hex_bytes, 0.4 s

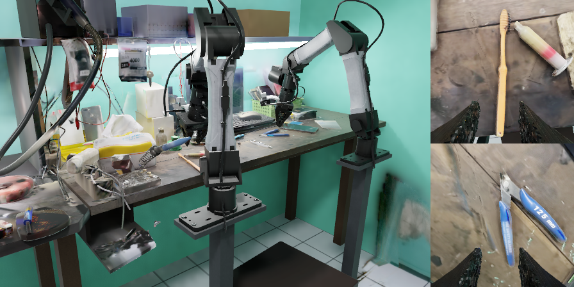R 262 353 1418, -20 98 4, 12 -2 99, 38. L -70 331 1081, -18 94 29, 87 2 49, 38. Camera 416, 0 30 95, 100 -1 0

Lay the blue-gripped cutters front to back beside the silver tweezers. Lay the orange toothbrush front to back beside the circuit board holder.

7A388C7DE8578156FD98C7F98088088017FF7F4997
